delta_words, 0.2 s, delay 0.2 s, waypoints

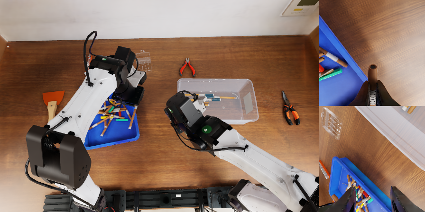R 49 642 240, -28 76 59, 45 64 -62, 36. L -82 657 272, 24 97 -1, 92 -23 -31, 7. Camera 794, 1 93 37, 100 -1 0

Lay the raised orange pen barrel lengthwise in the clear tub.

R left 35 up 17 near 30 tipaway 12 ccw 11 tipright 2 open 5 L right 48 up 25 near 6 cw 23 tipright 7 close 7
